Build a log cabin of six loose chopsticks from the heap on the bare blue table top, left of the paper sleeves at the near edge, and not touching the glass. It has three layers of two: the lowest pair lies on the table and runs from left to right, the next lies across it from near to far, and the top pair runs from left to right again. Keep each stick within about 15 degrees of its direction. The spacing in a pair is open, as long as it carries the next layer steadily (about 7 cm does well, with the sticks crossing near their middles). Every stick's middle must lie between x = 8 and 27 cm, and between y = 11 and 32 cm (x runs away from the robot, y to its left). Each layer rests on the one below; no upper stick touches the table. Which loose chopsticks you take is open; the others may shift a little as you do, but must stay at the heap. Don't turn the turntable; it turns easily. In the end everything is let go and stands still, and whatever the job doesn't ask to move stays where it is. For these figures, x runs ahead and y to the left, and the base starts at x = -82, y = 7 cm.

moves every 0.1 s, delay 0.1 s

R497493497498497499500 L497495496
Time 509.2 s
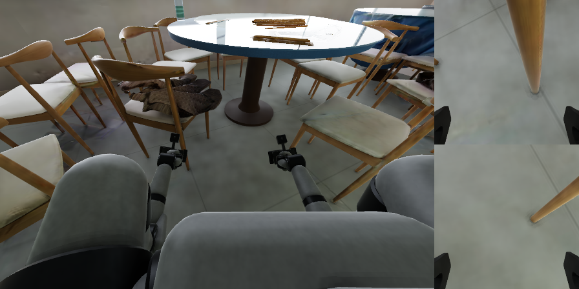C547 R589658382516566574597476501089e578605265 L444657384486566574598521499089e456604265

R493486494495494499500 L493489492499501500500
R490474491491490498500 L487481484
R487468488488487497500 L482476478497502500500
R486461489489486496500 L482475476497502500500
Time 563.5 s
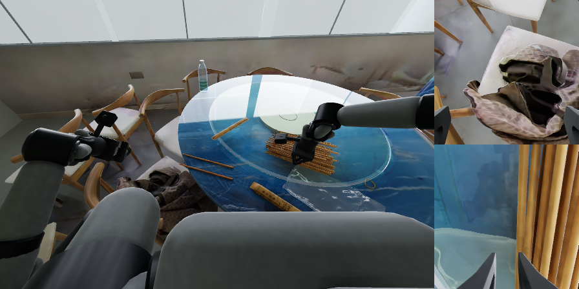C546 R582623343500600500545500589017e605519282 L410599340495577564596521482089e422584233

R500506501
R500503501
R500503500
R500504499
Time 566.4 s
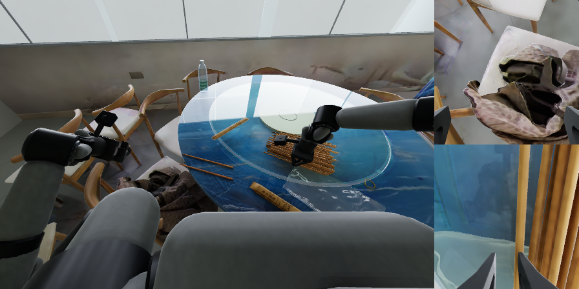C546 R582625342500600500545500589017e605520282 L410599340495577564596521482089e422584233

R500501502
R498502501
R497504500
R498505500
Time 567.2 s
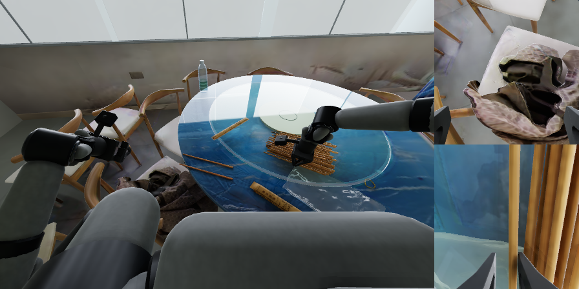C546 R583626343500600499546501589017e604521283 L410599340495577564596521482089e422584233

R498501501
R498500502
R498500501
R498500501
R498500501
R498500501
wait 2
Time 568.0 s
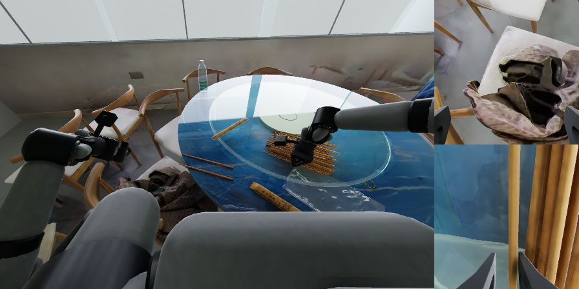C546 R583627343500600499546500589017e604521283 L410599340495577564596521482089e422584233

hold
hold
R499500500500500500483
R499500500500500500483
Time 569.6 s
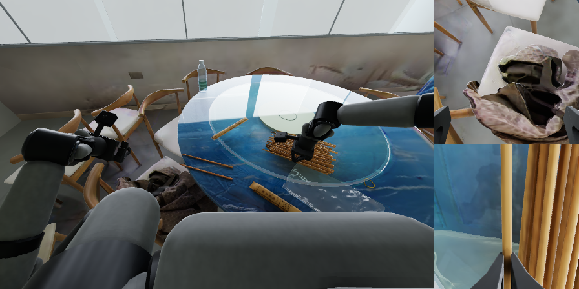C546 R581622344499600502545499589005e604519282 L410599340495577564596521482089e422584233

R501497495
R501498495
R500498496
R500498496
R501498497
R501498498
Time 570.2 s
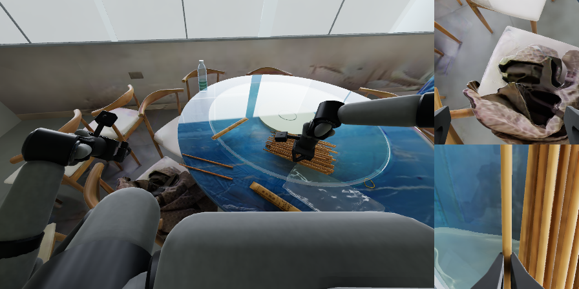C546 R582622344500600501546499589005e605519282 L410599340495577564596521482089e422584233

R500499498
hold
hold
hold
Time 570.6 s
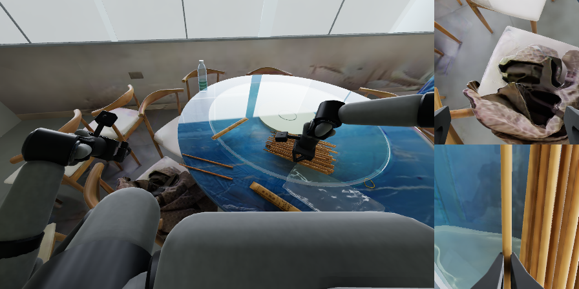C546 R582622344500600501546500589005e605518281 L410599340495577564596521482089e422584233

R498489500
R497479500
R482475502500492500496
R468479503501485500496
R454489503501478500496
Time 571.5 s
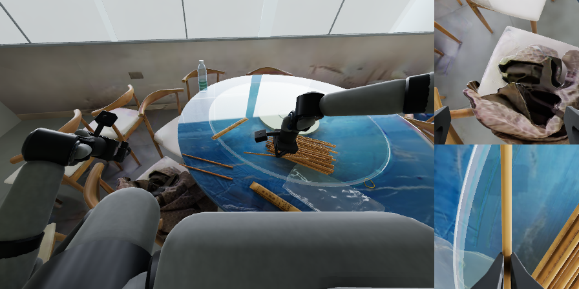C546 R558614343501600499509501600005e598513286 L410599340495577564596521482089e422584233

R442500503501472501496e481506520
R442500502500472501496e480508520
R441501502500472501496
R440502501500472500496
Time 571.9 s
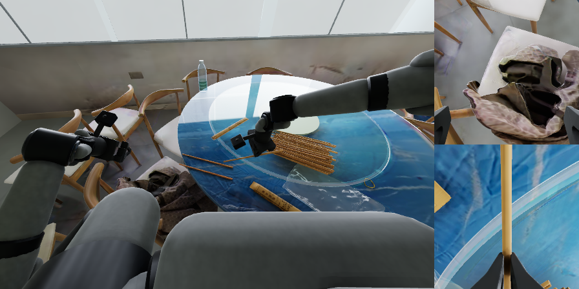C546 R537614343501600500471501596005e589515294 L410599340495577564596521482089e423584233

R443501504501473500496
R443501504501473501496
R442500504500473501496
R442501502500473500496
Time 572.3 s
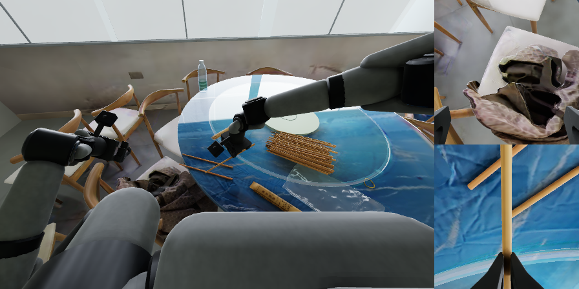C546 R515615344501600500437500578005e577518301 L410599340495577564596521482089e423584233

R441501502500473500496
R441501501500473501496
R442501501500473501496e464521512
R445508502500476500496e462526510
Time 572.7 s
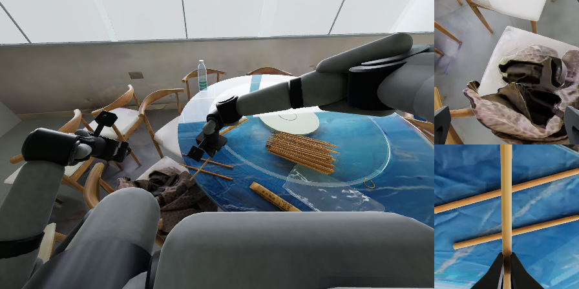C546 R493615345501600500413500550005e563523306 L410599340495577564596521482089e423584233

R447516502500480500496
R463526503499489500496
R476533503499496501496
R490531505
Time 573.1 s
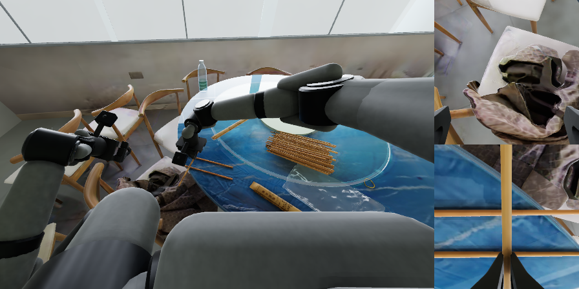C546 R475623346501600501404501529005e549534309 L410599340495577564596521482089e423584233

R498528506
R500520505
R500515503
R497507500
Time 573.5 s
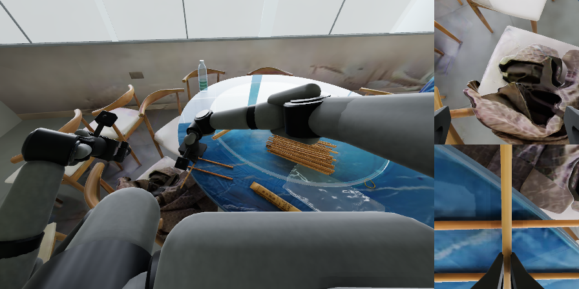C546 R476633349501600500405501531005e545541309 L410599340495577564596521482089e423584233

R497502500
hold
hold
R499500501500499500514
R499500501500499500515
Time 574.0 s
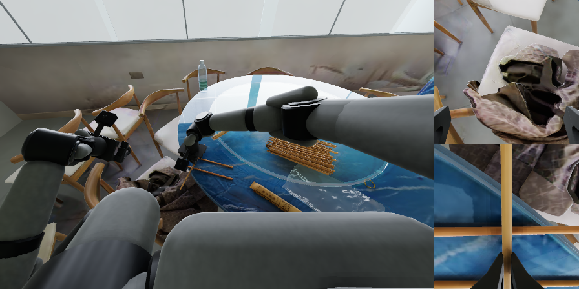C546 R475634349501600500405500530005e544542308 L410599340495577564596521482089e423584233

R499500500500499500512
hold
hold
hold
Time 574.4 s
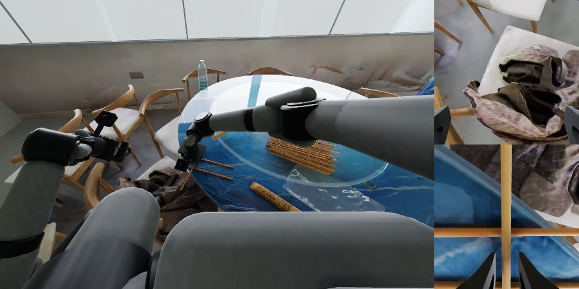C546 R475634349501600500404501529018e544542308 L410599340495577564596521482089e423584233

hold
R500487500
R500476500
R505460501500505500500
R514452504501511500500
R537460507501520499500
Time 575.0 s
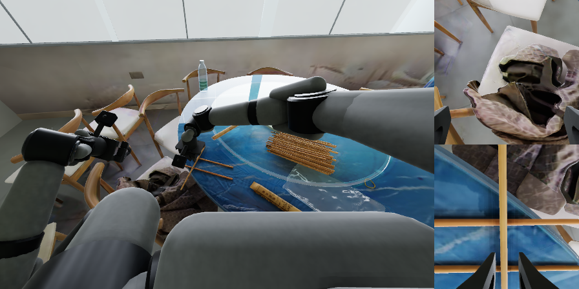C546 R475625348500600500405500532018e548536309 L410599340495577564596521482089e423584233

R555471508500526499500
R567486510500529499493
R570495509500530499493
R567498506500530499495
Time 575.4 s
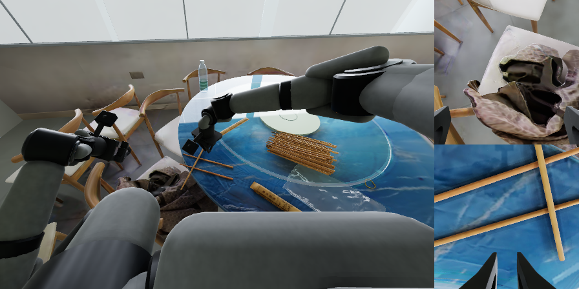C546 R494615351500600501422499562013e563526307 L410599340495577564596521482089e423584233

R565497504500529499500e542493487
R564496506500528500500e541495485
R564497505499529501500
R565499503499530500500
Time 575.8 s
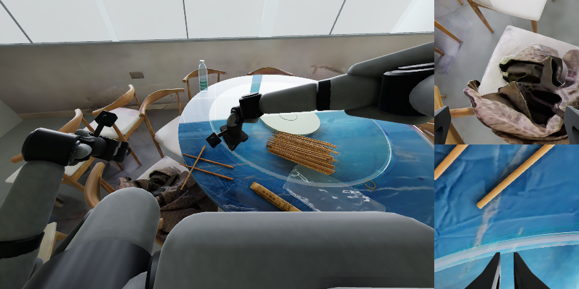C546 R519615354501600501451500587010e579523302 L410599340495577564596521482089e423584233

R563497503500529500500
R562497503500529500500
R563498503499529500500
R563498502499529501500
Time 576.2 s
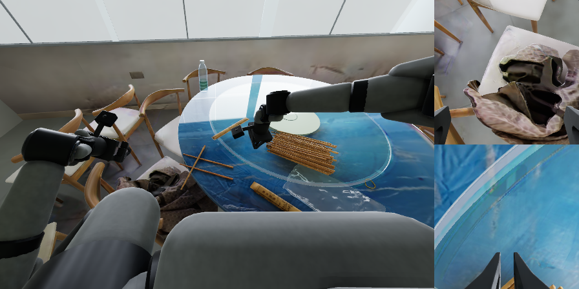C546 R544615356501600501490499599010e591522296 L410599340495577564596521482089e423584233

R563498502499529501500
R565499502499528500500
R565499502499527499500e520505485
R558500501499517500500e518504486
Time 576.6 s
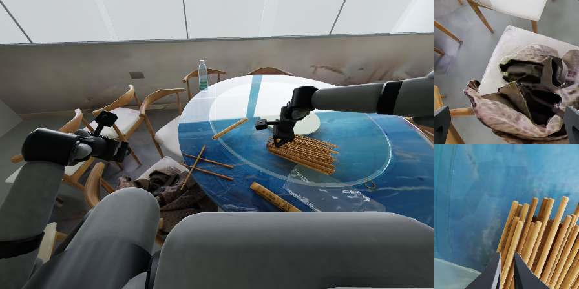C546 R567614359500600500527500596010e599522290 L410599340495577564596521482089e422584233

R553502500499507500500
R545505499
R537506499
R520511498
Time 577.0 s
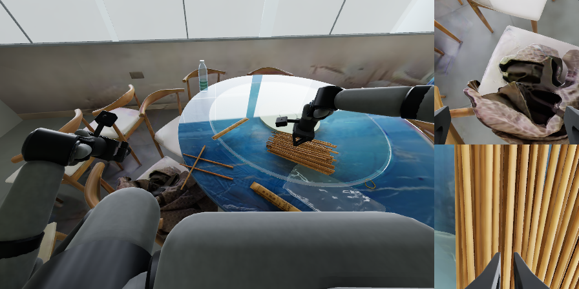C546 R587615361500600501537499593010e604524286 L410599340495577564596521482089e422584233

R510514497
R503508499
hold
R499497502
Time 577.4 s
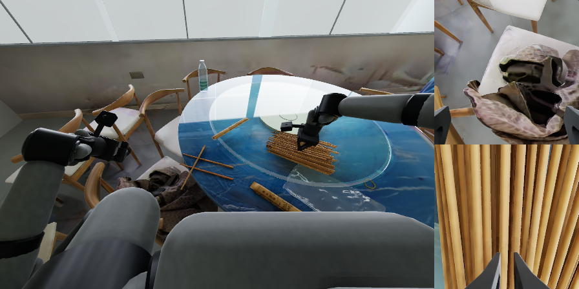C546 R592620359500600499538501592010e605526286 L410599340495577564596521482089e422584233

R499497502
R499497502
R499497501
R499498501
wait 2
R501500502500501500500
R502501504
R502502504500502500500
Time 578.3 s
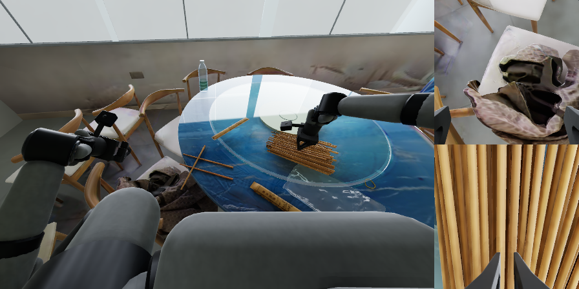C546 R591620360500600500538500592010e605526286 L410599340495577564596521482089e422584233

R501504501
R501505499
R501504499
R501502499
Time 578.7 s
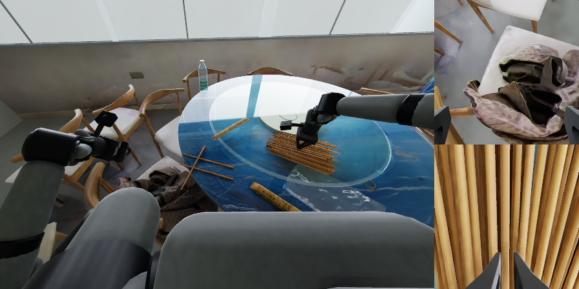C546 R592621361500600500539500592010e604527287 L410599340495577564596521482089e422584233

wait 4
R500500498
R500501498
R500502498
R500503498
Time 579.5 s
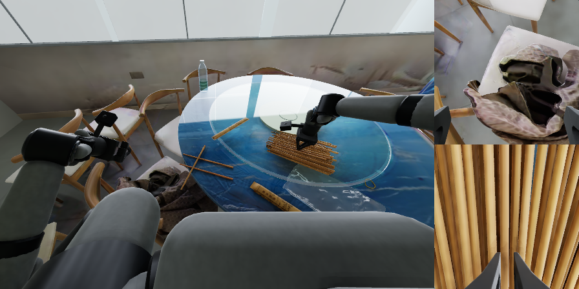C546 R592621361500600500539500592010e604527287 L410599340495577564596521482089e422584233

R500503498
R500503499
R499503499
R500503500
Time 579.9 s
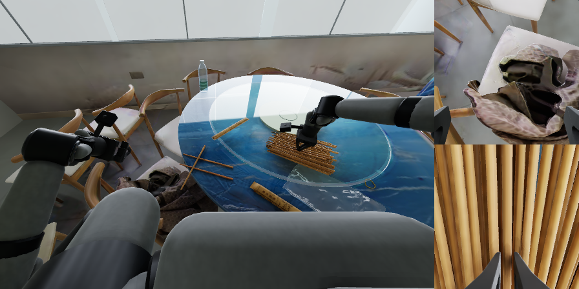C546 R592623361500600500540500592010e604528287 L410599340495577564596521482089e422584233

R500503499
R499503499
R499502498
R499502498
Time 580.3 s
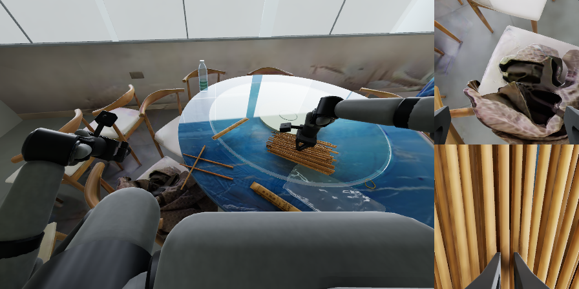C546 R592623361500600500540500592010e604528287 L410599340495577564596521482089e422584233

R499501498
R499501498
hold
R499500499500501500491
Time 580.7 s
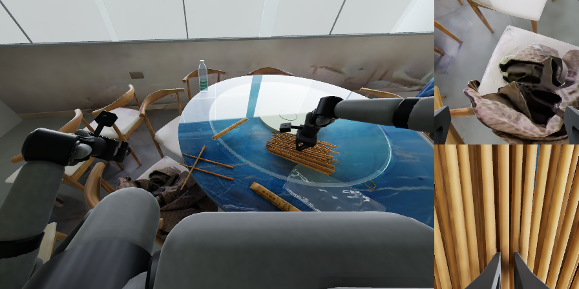C546 R592623361500600500540500592010e604528287 L410599340495577564596521482089e422584233

R499500499500501500491
hold
hold
hold
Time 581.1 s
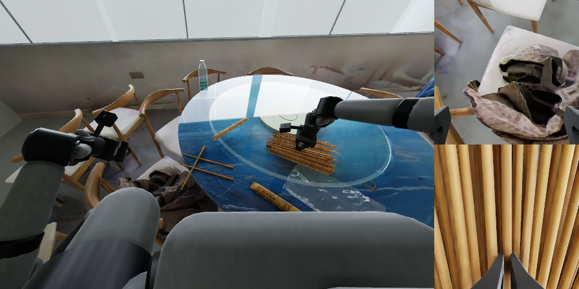C546 R592624361500600500540499592005e604529287 L410599340495577564596521482089e422584233

R500497500
R500494500
R501490500
R500485500
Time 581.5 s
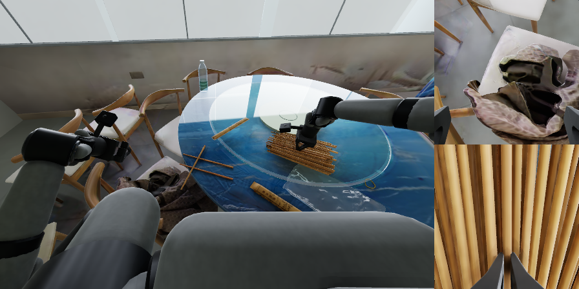C546 R592624361501600500540499592005e604528287 L410599340495577564596521482089e422584233

R499484501
R501485501
R502490499
R501494499
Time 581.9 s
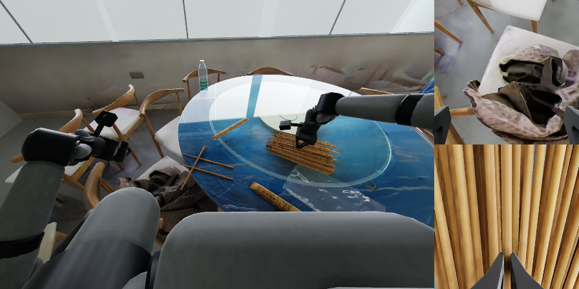C546 R591620362500600501540499592005e604527287 L410599340495577564596521482089e422584233

R501495499
R501495499
R501495499
R501495499
R501496500
R501498500
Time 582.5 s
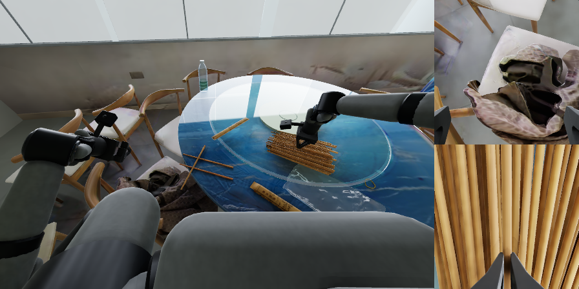C546 R591619362500600500540499592005e604526287 L410599340495577564596521482089e422584233

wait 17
R495490499
R491481498
R474481496500491500496
R460487495500482500496
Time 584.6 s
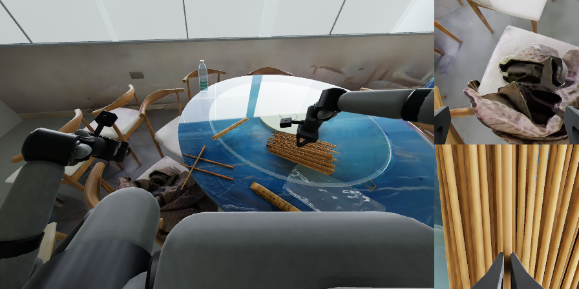C546 R589615360500600500539500592005e604524286 L410599340495577564596521482089e422584233

R448496491500475500496
R443499492501472500496
R440500492501471500496
R441498493501471500496
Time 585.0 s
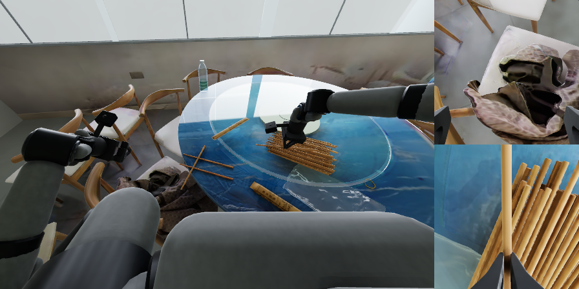C546 R570615356500600499508501600005e602521287 L410599340495577564596521482089e422584233

R441498492501471500496
R441499491501471500496
R441500491500471500496e486506515
R441500490500471500496e484508516
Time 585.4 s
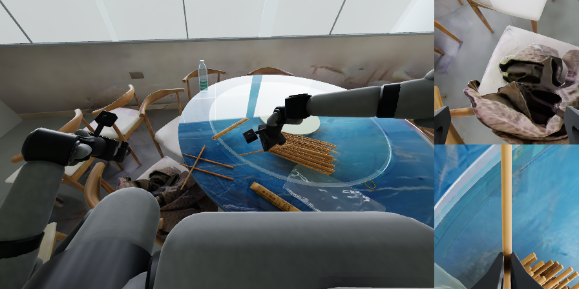C546 R549615352501600500470501595005e597521291 L410599340495577564596521482089e423584233

R439501490500471501496
R439502489500471501496
R440502489500471501496
R443502489500472500496
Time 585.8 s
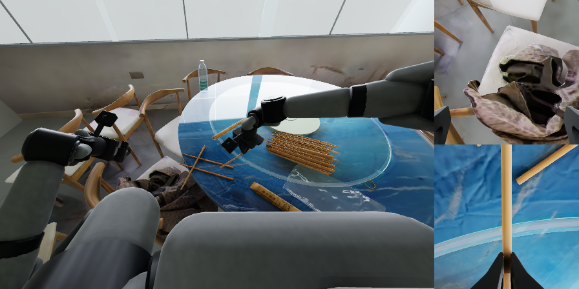C546 R525615348500600500435500576005e589524298 L410599340495577564596521482089e423584233

R444502490501472500496
R441502489501472500496
R442507490500473500496
R442510492500474501496
